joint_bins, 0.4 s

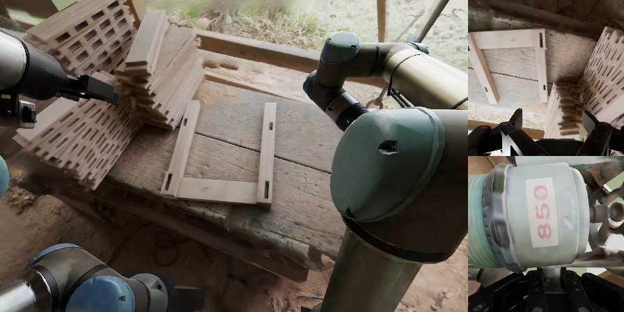R joints 92 -59 80 -23 -124 247, 362 -308 298, -81 -59 -1, 22 -32 92, 25. L joints 72 -126 111 -104 -83 -14, 381 359 437, 49 -1 -87, 2 100 -1, 87. Camera 78 -7 763, 50 14 -86, 15 -99 -7

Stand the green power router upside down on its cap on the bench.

131 138 157 90 130 189 0 128 128 128 128 128 128 255
